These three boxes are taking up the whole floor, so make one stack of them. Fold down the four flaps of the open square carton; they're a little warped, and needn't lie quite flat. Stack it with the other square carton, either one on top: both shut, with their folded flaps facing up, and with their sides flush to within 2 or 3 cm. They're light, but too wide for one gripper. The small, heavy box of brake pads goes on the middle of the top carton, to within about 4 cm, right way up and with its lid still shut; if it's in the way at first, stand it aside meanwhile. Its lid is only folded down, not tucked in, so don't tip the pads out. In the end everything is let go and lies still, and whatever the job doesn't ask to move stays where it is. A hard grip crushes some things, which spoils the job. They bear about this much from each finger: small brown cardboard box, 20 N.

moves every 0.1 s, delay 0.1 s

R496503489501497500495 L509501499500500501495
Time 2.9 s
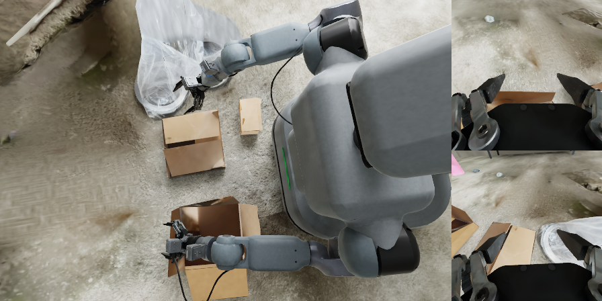C581 R449773339427559465457501590102e591708383 L440774212423563503501496600102e592730208

R492507479502495499500 L519503499500501503500
R486512461505491499487 L537507497499501504487e540485483
R482515448507487499489 L548508495499501504489e551478480
R481516440507485500481 L557509497499502501481
R481516441507485501486 L559507498500502500487
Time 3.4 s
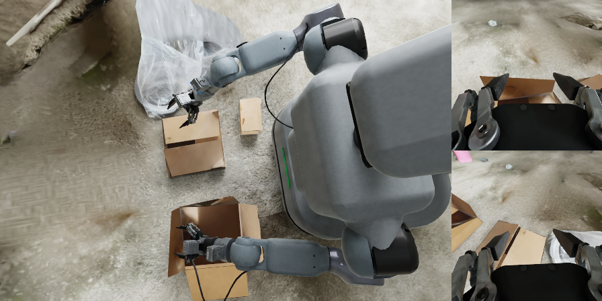C581 R443777321433562459444494583087e578713383 L455776211419558504503497600087e607724203

R485517439507484501479 L560505495501502499479
R486517438508483502485 L563506495501502497485
R488516437508483503478 L565505494501501497478
R490515438507483503484 L566504495501501497485
R492514440508483503477e452506482 L568505494502501496478
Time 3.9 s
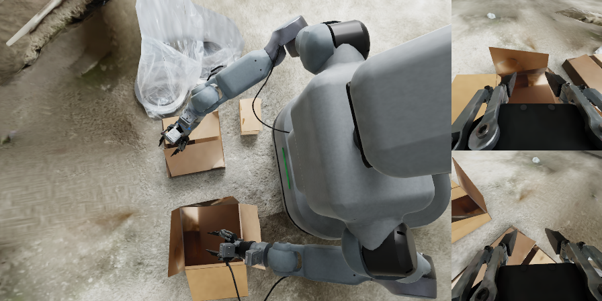C581 R437785289444566450423481561057e555720376 L485779209420560507505496600057e632706201

R492513443508483503485e452504480 L567504494502501496484
R493512444508482503478 L567503494502500496477
R493513445509483503484 L568503495503500496484
R493514445509482505476 L568503496503499495477
R495515443509480505483 L568503496503499494484
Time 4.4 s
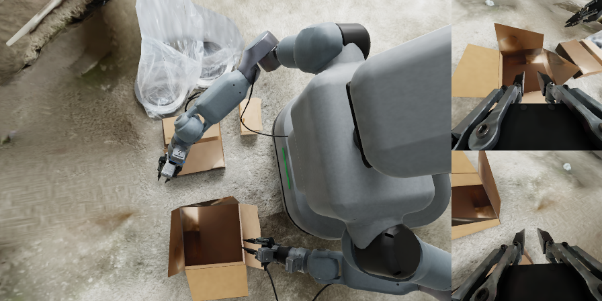C581 R434791259456570444410468530024e532722364 L519780207424564511506491599024e650683201

R495517443509479505486 L559511497503498492487
R494517441508479506494 L551520495502497491494
R495518442508480507500 L526533494502497491500
R497519444508481507500 L507543492501498491500
R499513453506485505500 L491535494500499494500
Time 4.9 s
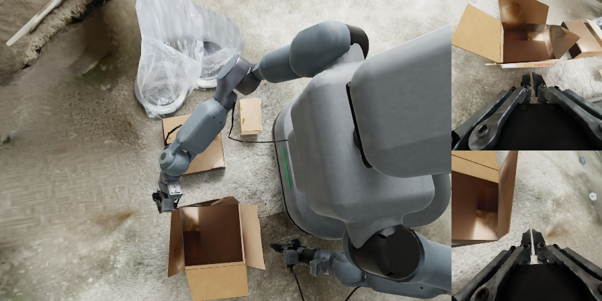C581 R433798228469574440411455491005e512719343 L541791205433574511500486599006e655671203

R500508463504489503500 L489525495500499496500
R499506484503495501500 L492512498
R499504498 L496504499
R499503504
R500502502
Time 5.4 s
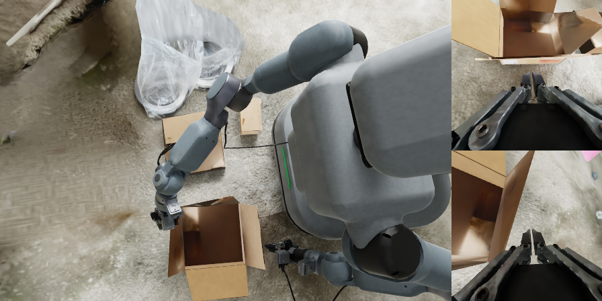C581 R434800215474575439415452477005e505716330 L538799203437577510499486599006e652679202

R500502502
R500502502
R500501502
hold
hold
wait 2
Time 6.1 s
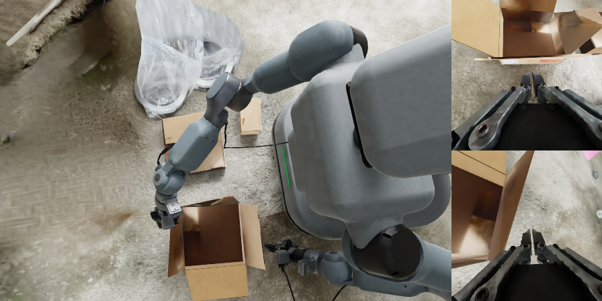C581 R433800215474576440415453477005e506716331 L538799203437577510499485599006e651680201

R510500500500499501500 L490493504500501501500
R519499500 L480486508500502502500
R533497501498499500500 L464478505499503503500
R540493501497498499500 L455477499499503503500
R544499504497500495500e514506525 L445484495498504504500
R546507505497502491500e514506520 L441493493497504503500
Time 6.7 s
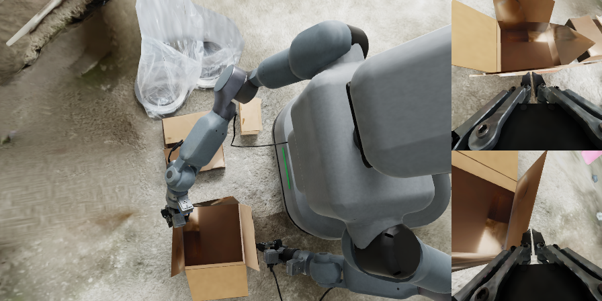C581 R445799217475575438415453478005e511720338 L525793204436576512503486599006e647685198

R540514506498504487500 L443509493497504501500
R533515506499507484500 L447522493498504500500
R524518506503510481500 L456534494498504497500
R521521503506512479500 L463542494497505495500
R515519500506510483500 L475538497497505495500
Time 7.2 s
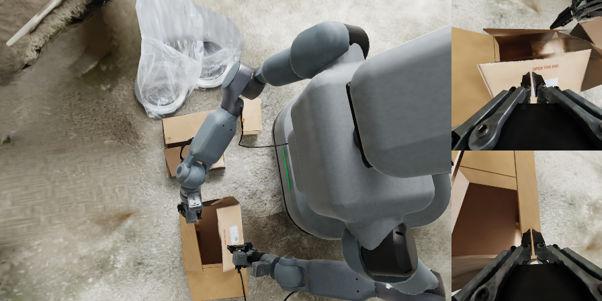C581 R462807221489581442403478489005e516722341 L499802201438577514510490599006e630704191

R511517500506507487500 L485532498498504495500
R506513500505505491500e491496486 L494525501499504495500
R502509497504504494500e490495488 L496519502499504496500
R500506499503502498500 L499510501
R500502498 L500503501
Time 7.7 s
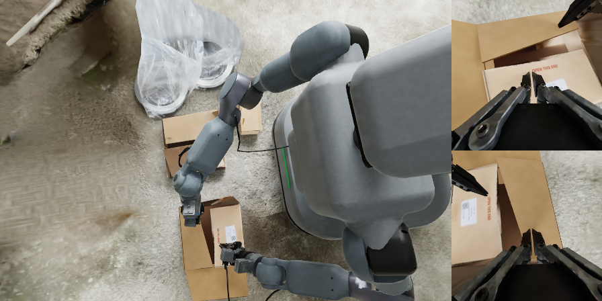C581 R466814221498587450400497498005e514722333 L493815201445582516516492598006e617712187

hold
hold
hold
R502483497494496504500 L499486499500503501500
R504466495489492507500 L498472497500505502500
R509460511489489510500 L497462474498507501500
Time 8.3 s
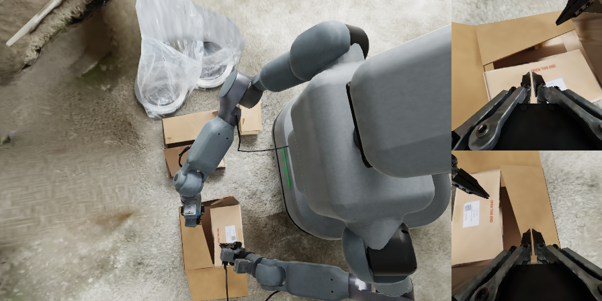C581 R466810220497584446400493495005e514721337 L493812201446582517519492598006e616710184

R513459524490487513500 L499459455496509499500
R516469535495488512500 L497463436493509498500
R519476535498489510500 L498469434494509497500e485460453
R521482534500489509500 L500477430494508495500e480459455
R522487536501490509500 L501480426493507494500
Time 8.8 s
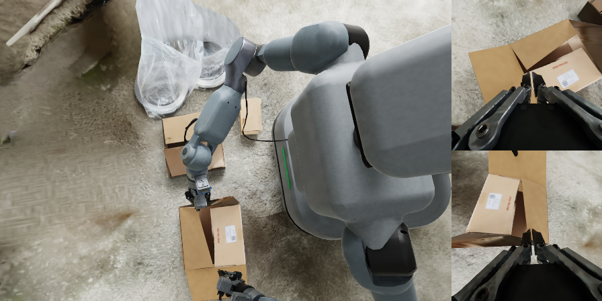C581 R472795235493578437406473477005e518718362 L493795176452586520535498594006e613695165

R530496535502490509500 L502487428493507492500
R538504534504489509500 L504492427493508491500
R544511522504489507500 L508513452494508492500
R543514510502490506500 L512532476496506492500
R535513501501492504500 L513539504500506493500
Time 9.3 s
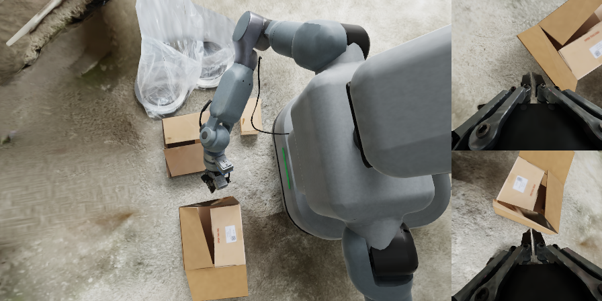C581 R487797251491580441418461459005e524711378 L496794146467593515549503587006e600682151

R528511500501494502500 L507534510501504496500
R514504498500497501500 L502519508
R506501499 L501507504
R501499499
L498499500
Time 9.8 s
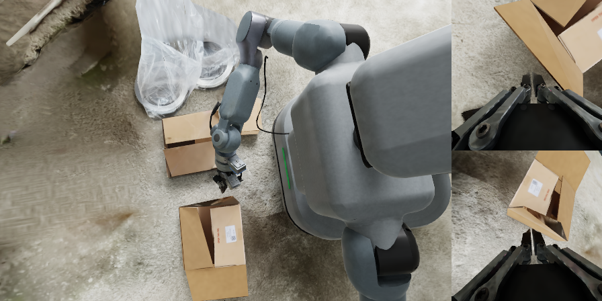C581 R496801252493580441422459453005e526712379 L499805149474595518553499585006e596688153

hold
hold
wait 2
R501499491499501499500 L497497511501505501500
R502498481498502499500 L496494522502509501500
R502497478497503498500 L495481536504512501500
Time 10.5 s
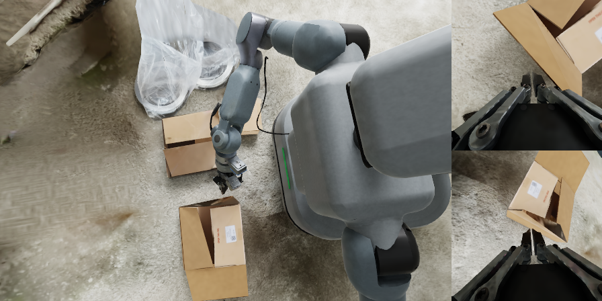C581 R497800249493580440421459454005e526712378 L498804151473594519556499583006e595688153

R501496482498503498500 L495470543506513501500
R500498480498503498500 L495471554507515501500
R501500475497503498500 L497478554506515501500
R501506474497504497500 L497490556506514503500
R501510475498504497500 L496499555506514504500
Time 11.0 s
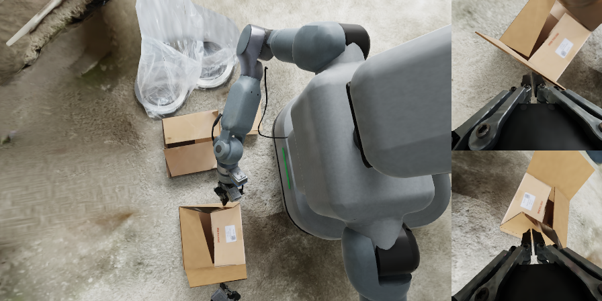C581 R498799238492577437418459460005e527717371 L496793172478592534574494567005e594685151

R501515476499505497500 L498514554506513503500
R501518478499506496500 L498524551505512503500
R502521482499506496500 L499534542503511503500
R501522485499505497500 L499538533502510502500
R501519490500505497500 L500534521502508501500
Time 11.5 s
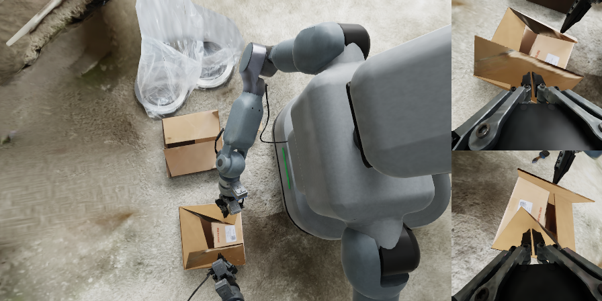C581 R499806226491575435413462469005e529724360 L494802196481587545588495548005e589696156

R500516493500504497500 L500529513501507501500
R500512495499504498500 L500523507500505501500
R499511497499503498500 L500518507500505501500
R500507499 L500510504
R499503500 L500504502
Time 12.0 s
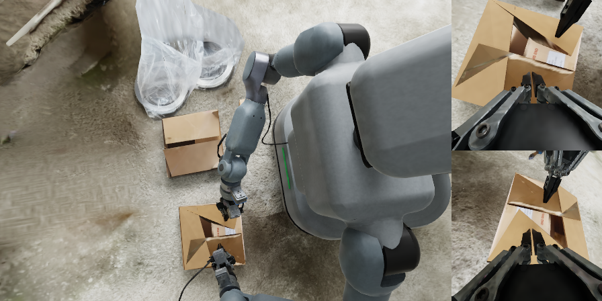C581 R499812222490575434410465474005e532726355 L494814202484586548593497538005e583704162

hold
hold
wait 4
R500489499498501499500 L499490500501503501500
R500478498496502499500 L498480499502506502500
R497479503497502499500 L495480492501507502517
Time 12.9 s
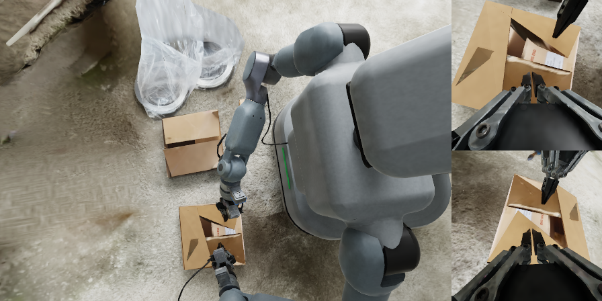C581 R499810222490574433409466476005e532726355 L494813203485586549594497534005e582704162

R494485508498502498500 L494486486500506502517
R490492514498502498500 L495493480500505501532
R489496516499503499500 L497498476499505501523
R488501518500503499500 L496502473497505501535
R488503518499503498500 L496504473497505501524
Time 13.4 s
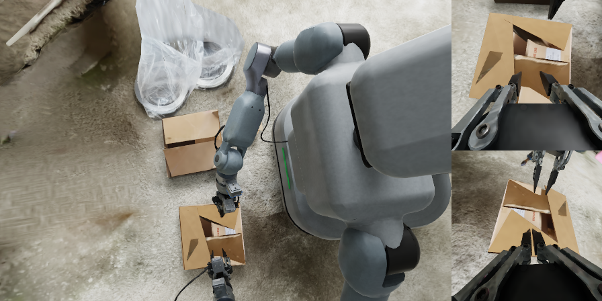C581 R494805228489572432407468481005e533724361 L492808196488585551597499523043e579702159

R485506521500503498500 L495506471497504501536
R485509524501504499500 L495507470497504501524
R483510526501504499500 L496509468497504501532
R482512528501504498500 L495511465496504501520
R481512527501504498500 L495510468496504500512
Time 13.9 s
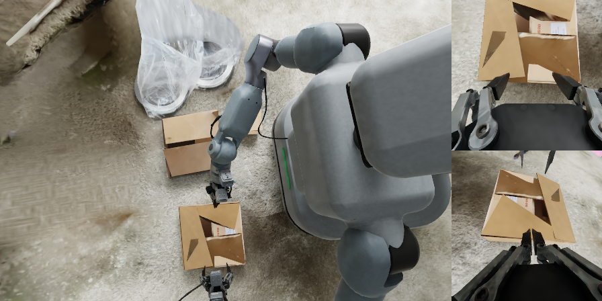C581 R487808238487572432405471487005e534722366 L491811181491588547599503514092e572702159

R483511525501504499500 L494508474497504501500
R490506515 L495504486
R497503506 L499502494
hold
hold
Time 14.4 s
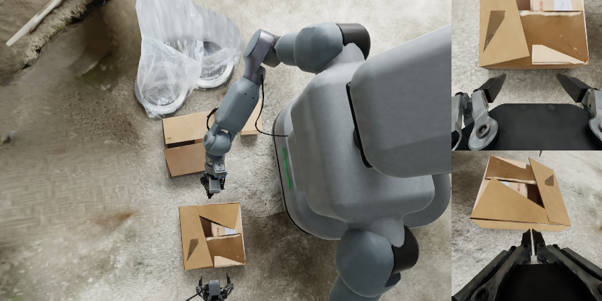C581 R481812246485573434404472491005e534721368 L489814172492589545600504509099e567703160

hold
R501514499501501499500 L500512500498500499500
R500528499503501498500 L501525499497500499500
R501531498503501498500 L501528504
R499526497502501498500 L501525504498499499500
R499515493 L498515507499499500500
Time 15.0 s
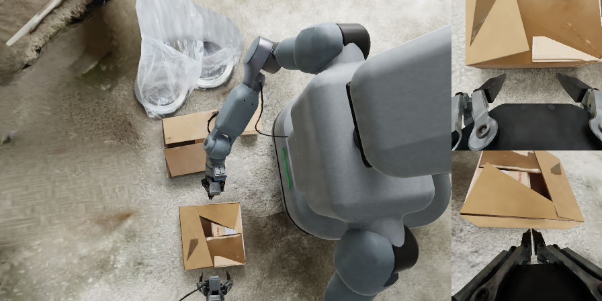C581 R482821244486575436403475492005e533723364 L489823173493591542600504509099e564706164

R499507490500500498500 L497506511
R500498489499499498500 L498500509502500500500
R500494491498499499500 L499496509
R500490489497499498500 L497494511503500501500
R501488486496499497500 L495493514504501502500
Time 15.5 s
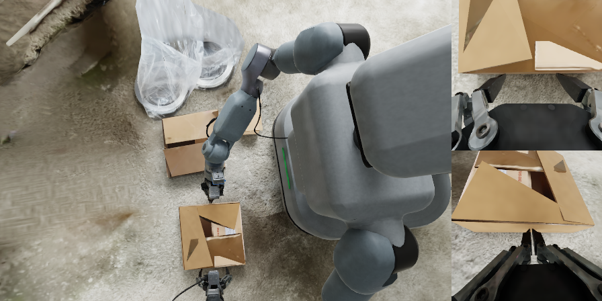C581 R482823241489575435403478492005e532725359 L488825177493590543600504509099e562707165

R501481487496499496500 L496487511505501502500
R503474488495498494500 L498480510506501501500
R501477487495498497500 L497485510504500501500
R499486488497499500500 L495494510502500502500
R503491489 L497498511
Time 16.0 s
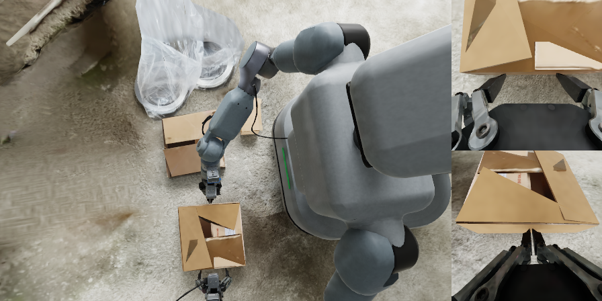C581 R482818240494574433401485492005e530724360 L488820177492588546599504510099e564706164

R503490489497499500500 L497498510
R503490488497498501500 L497498510
R503491488497498501500 L497498510
R503491488497499500500 L497498510
R504491489497499500500 L497498510
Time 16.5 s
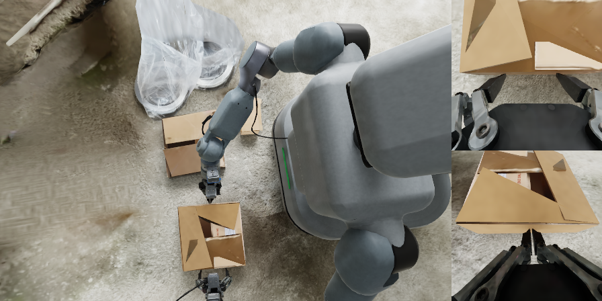C581 R481818240494574433401485492005e530723361 L488820178492588546599504510099e565706164

R501483496497499500500 L494490522504501502500
R498474504496498500500 L491482534506502502500
R494465519495498500500 L488471550509502502500
R493459529495498500500 L488465559510501502500
R492457534496498500500 L489463564509501502500
R493459535496498500500 L491463563508502502500
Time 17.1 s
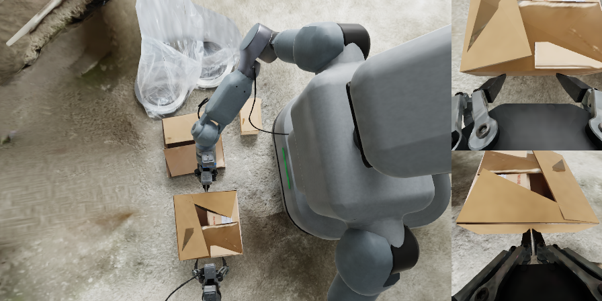C581 R477807258495573432401486492005e531716375 L484808195491584554599504511099e568706163

R493463537496498500500 L491465564508502502500
R492467540497498500500 L492469565507502501500
R490472544 L492474567506501500500
R489477546499498501500 L492477568506501500500e495508508
R488483549 L493482569506501500500e493510511
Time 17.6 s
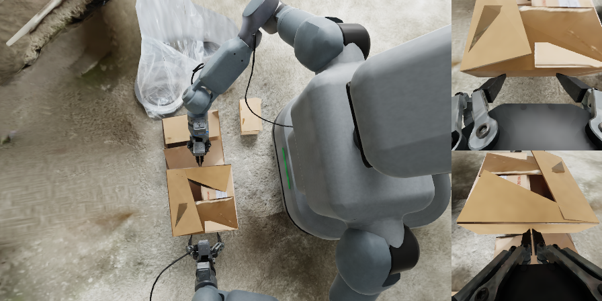C581 R472795281497573431401487491005e533704391 L479797219490580559599503512099e569708165

R487487549500498501500e508482518 L494486568505501500500
R485492552e507485514 L493489570505500501500
R484495552500499502500 L493492570505500500500
R485498553501499501500 L494494569505501500500
R485499553501498501500 L493495568504501500500
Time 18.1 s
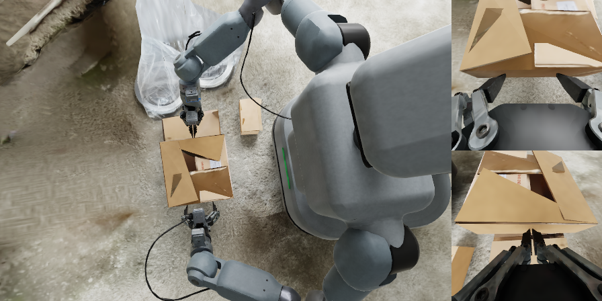C581 R465792310498574433402486487005e535695400 L474794248489577563599501515100e565715173

R484502550501499501500 L493499565504500500500
R484506548502500501500 L493503562504500500500
R489511536502500501500 L496511550502500500500
R491515527502500501500 L497514541
R495519513 L500517528500501500500
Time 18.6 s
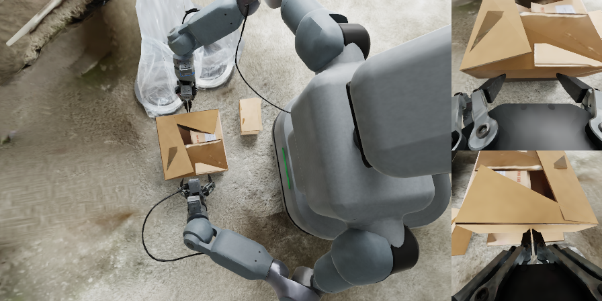C581 R459796336498578437402485485005e534691402 L469798274488575565599502517100e558722187

R497521502 L501519518
R498517494498499499500 L502516511500501499500
R497513492 L502512509
R497509492498499498500 L501507508
R500506492498499498500 L502505507501501501500
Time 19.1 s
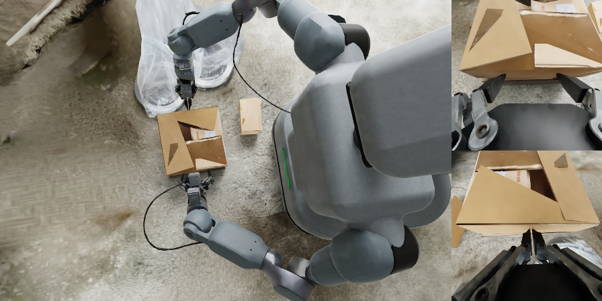C581 R458805340499578438402487485005e531696397 L469807278488577563599501517100e555724192

R499501491 L502501507
R499499492e500506495 L502497508
R499498492e500505496 L502497508
R499498492 L502497508
R500498492 L502497508
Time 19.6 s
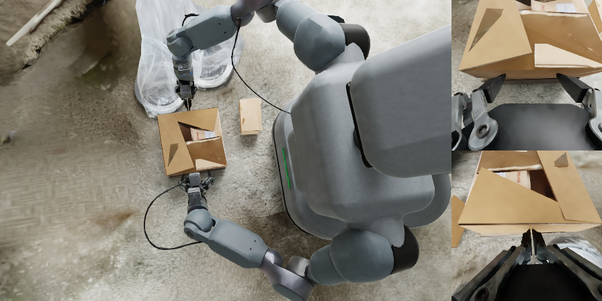C581 R458807340501578437402489485005e530698395 L468808278488577563599502517100e555724192

R500498492 L502496508
R499498492 L502496508
R499498492 L502496508
R499499500500500500500 L502498501499501500500
R499501508502501499500 L502500493497501500500
R504494518502502497500 L509487486499501501495
R510487527502504496500 L514474480501500501495
R532488530501505493500 L532466495503501499486
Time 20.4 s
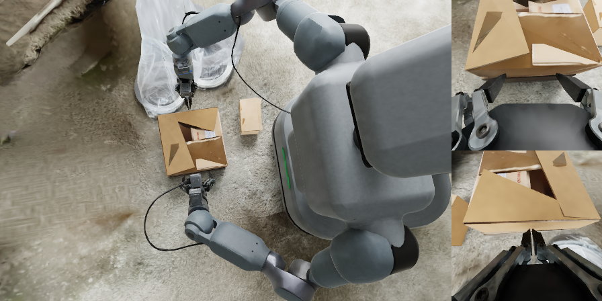C581 R459805343501579438401491487005e531696397 L471805274488578561599503516097e557724190

R553492523499506490500 L547462515505502498488
R563498518499504489500 L556471534507503497484
R561499516499503490500 L556483540506503497489
R557500514499502491500 L556493543505502496486
R557502515500501491500 L557498545505503495490
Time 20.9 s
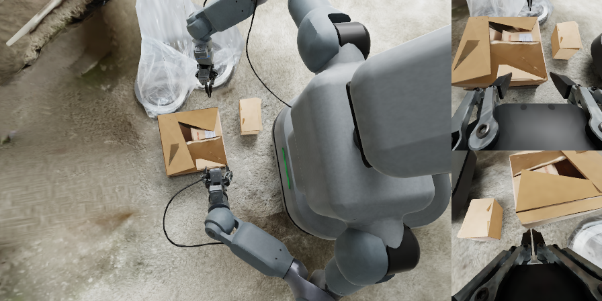C581 R483803355508577437400508496005e542685407 L493793285493573568599498513076e572723184

R556503513499500491500 L557508544504503494487
R559505514499499490500e516490506 L556515542503503494491
R558506514499499491500e515493505 L553524538501502494494
R556506514499499492500 L549530535501502494500
R544504512500498493500 L538526526501501495500
